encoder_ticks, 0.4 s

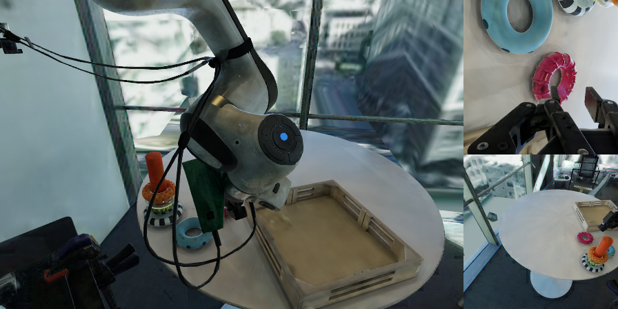R joints -22 22 6 -132 63 134 -53, 510 -6 98, 18 65 -74, 18 72 67, 33. Camera 206 -425 495, 55 69 -48, 78 -63 -1
1803,2303,2120,548,2763,3570,1442,33

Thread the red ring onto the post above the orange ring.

1801,2362,2128,572,2825,3604,1429,33
